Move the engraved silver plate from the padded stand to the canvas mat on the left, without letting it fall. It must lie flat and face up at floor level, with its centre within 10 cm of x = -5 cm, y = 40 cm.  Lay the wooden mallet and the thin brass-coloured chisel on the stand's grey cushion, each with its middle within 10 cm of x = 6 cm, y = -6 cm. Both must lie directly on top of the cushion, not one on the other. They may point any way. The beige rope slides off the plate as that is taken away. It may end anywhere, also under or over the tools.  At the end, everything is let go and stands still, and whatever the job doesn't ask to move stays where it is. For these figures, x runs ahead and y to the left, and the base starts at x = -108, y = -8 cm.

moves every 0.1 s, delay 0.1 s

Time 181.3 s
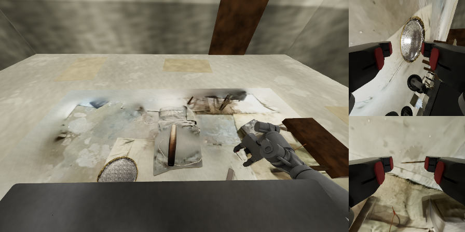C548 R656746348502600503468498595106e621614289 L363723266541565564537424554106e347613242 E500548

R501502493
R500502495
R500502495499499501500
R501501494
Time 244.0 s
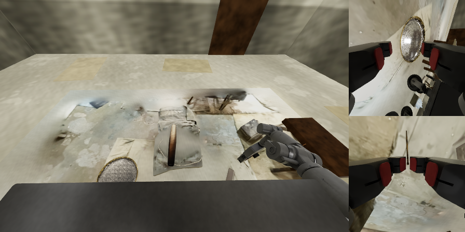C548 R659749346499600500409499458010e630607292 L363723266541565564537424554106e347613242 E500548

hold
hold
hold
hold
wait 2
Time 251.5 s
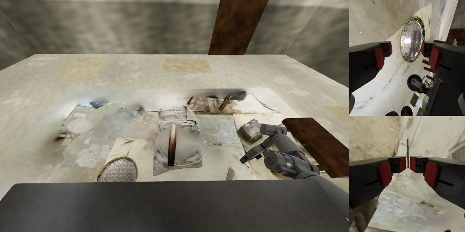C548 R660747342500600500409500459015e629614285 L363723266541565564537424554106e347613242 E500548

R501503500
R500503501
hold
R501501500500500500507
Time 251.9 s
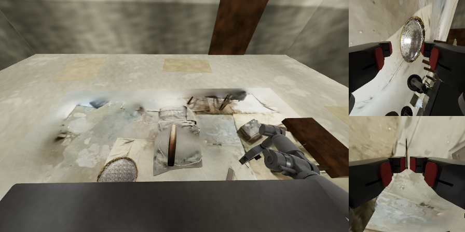C548 R660749342499600500409499459011e629614285 L363723266541565564537424554106e347613242 E500548

R501501499500500500507
R500500500500500500507
R500500500500500500507
R500500500500500500505
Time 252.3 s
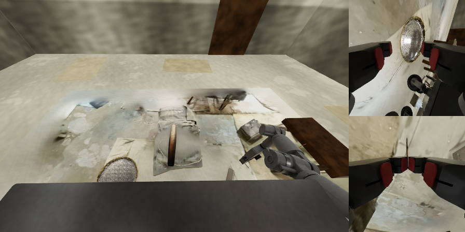C548 R660748342499600500409499459004e629613285 L363723266541565564537424554106e347613242 E500548

hold
hold
hold
R500501500500500500507
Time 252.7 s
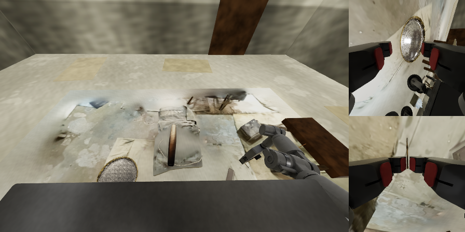C548 R660748342499600500409499459009e629613285 L363723266541565564537424554106e347613242 E500548

R500501500500500500507
R500500500500500500506
hold
hold
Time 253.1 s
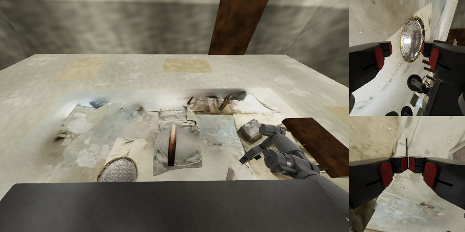C548 R660749342499600500409499459006e629613285 L363723266541565564537424554106e347613242 E500548

hold
hold
hold
hold
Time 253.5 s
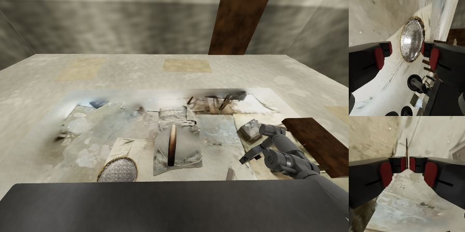C548 R660749342499600500409499459013e629613285 L363723266541565564537424554106e347613242 E500548

hold
hold
hold
hold
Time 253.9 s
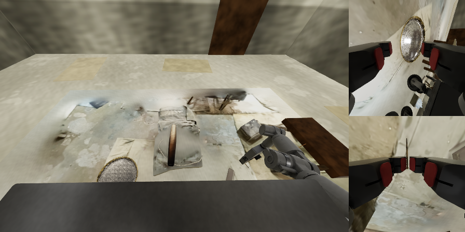C548 R660748342499600500409499459012e629613285 L363723266541565564537424554106e347613242 E500548

R500500500500500500507
R500500500500500500507
R500501500500500500507
R500501500500500500507
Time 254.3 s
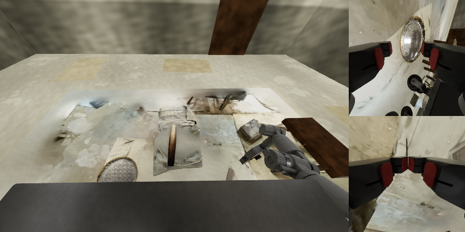C548 R660749342499600500409499459003e629613285 L363723266541565564537424554106e347613242 E500548

R500500500500500500506
hold
hold
hold
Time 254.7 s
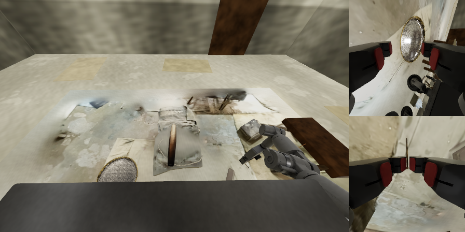C548 R660749342499600500409499459013e629613285 L363723266541565564537424554106e347613242 E500548

hold
hold
hold
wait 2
R500500500500500500507
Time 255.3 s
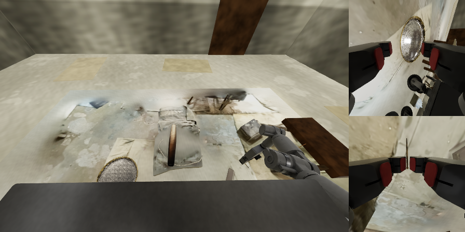C548 R660749342499600500409499459006e629613285 L363723266541565564537424554106e347613242 E500548

R500500500500500500507
R500501500500500500507
R500500500500500500507
R500500500500500500505
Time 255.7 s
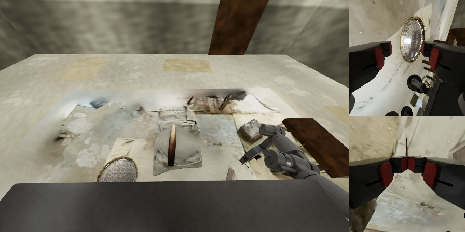C548 R660749342499600500409499459007e629613285 L363723266541565564537424554106e347613242 E500548

hold
hold
hold
hold
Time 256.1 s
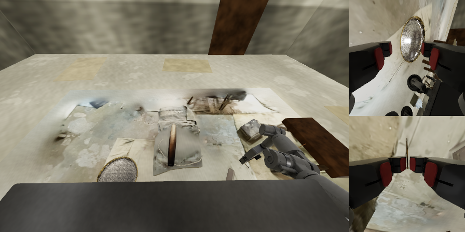C548 R660748342499600500409499459015e629613285 L363723266541565564537424554106e347613242 E500548

hold
hold
R500500500500500500507
R500500500500500500507
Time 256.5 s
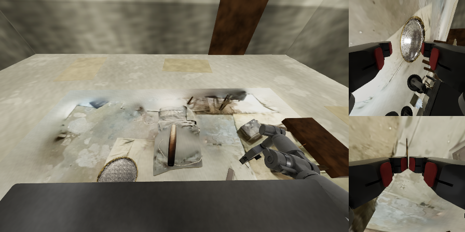C548 R660748342499600500409499459010e629613285 L363723266541565564537424554106e347613242 E500548

R500500500500500500507
R500500500500500500507
R500501500500500500507
R500501500500500500507
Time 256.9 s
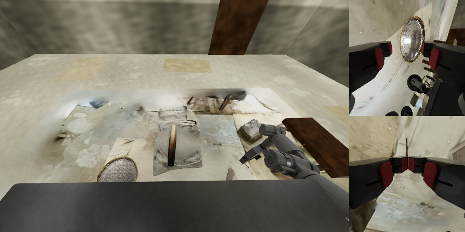C548 R660748342499600500409499459005e629613285 L363723266541565564537424554106e347613242 E500548

R500498500500500500514
R500497500500500500511
R501499500500500500515
R502499501500500500516
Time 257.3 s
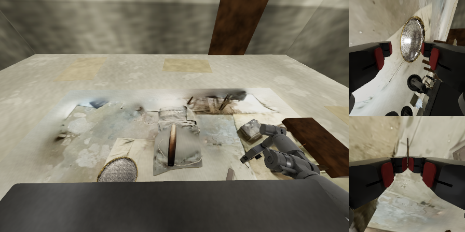C548 R660747343500600500409500459027e629613285 L363723266541565564537424554106e347613242 E500548

R502499501
R501501499499500500506
R500501500500500500509
R500501501500500500491
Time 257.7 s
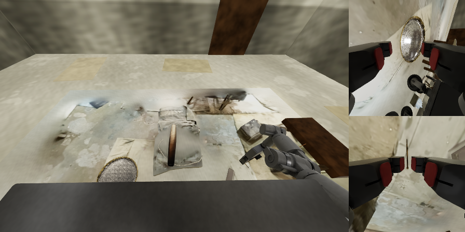C548 R660747342499600500409499459024e629613286 L363723265541565564537424554106e347613242 E500548

R500502501500500500494
R500502501
R500503499
R500502500
